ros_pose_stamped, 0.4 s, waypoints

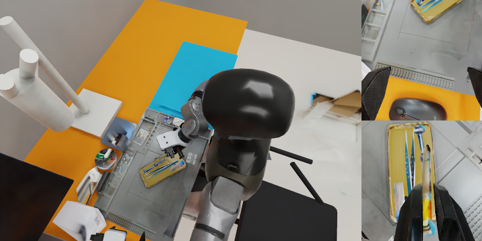R 186 21 74, 42 44 -79, 71 -71 -2, 10. L 194 280 125, 14 -66 -74, -98 -20 0, 81. Camera 65 201 746, 17 -42 -89, -94 -35 -1
right_pose: {position: {x: 0.1863, y: 0.0215, z: 0.0738}, orientation: {x: -0.877, y: -0.358, z: -0.293, w: 0.132}}
right_gripper: {position: 0.0102}
left_pose: {position: {x: 0.1941, y: 0.2799, z: 0.1251}, orientation: {x: 0.722, y: -0.589, z: 0.282, w: 0.229}}
left_gripper: {position: 0.0813}

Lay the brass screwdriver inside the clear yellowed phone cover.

right_pose: {position: {x: 0.1932, y: 0.0907, z: 0.0482}, orientation: {x: -0.858, y: -0.402, z: -0.290, w: 0.136}}
right_gripper: {position: 0.0059}
left_pose: {position: {x: 0.1942, y: 0.2804, z: 0.1260}, orientation: {x: 0.722, y: -0.590, z: 0.283, w: 0.226}}
left_gripper: {position: 0.0819}
